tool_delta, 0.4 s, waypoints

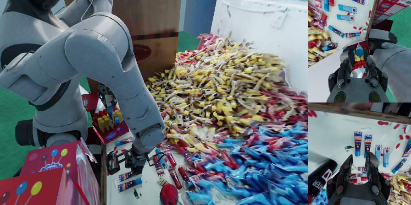R -91 636 369, -31 95 -8, -35 -3 94, 37. L -223 505 638, 10 91 -40, -88 -11 -46, 23. Camera 735, 0 60 80, 100 0 0

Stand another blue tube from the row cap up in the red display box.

R498494512501502504501 L487497494503500504489
